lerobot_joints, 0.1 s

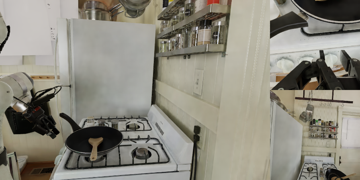R joints 30 -17 27 -174 -59 142 -34, 246 149 74, 53 -38 -76, -61 -79 -3, 34. Camera 76 -650 438, 64 75 -18, 77 -64 3
{"j1.pos": 30.1, "j2.pos": -16.7, "j3.pos": 26.9, "j4.pos": -174.1, "j5.pos": -59.5, "j6.pos": 141.9, "j7.pos": -33.5, "grip.pos": 39}

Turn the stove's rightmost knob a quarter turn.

{"j1.pos": 27.4, "j2.pos": -1.6, "j3.pos": 31.9, "j4.pos": -170.5, "j5.pos": -76.6, "j6.pos": 139.1, "j7.pos": -16.8, "grip.pos": 39}
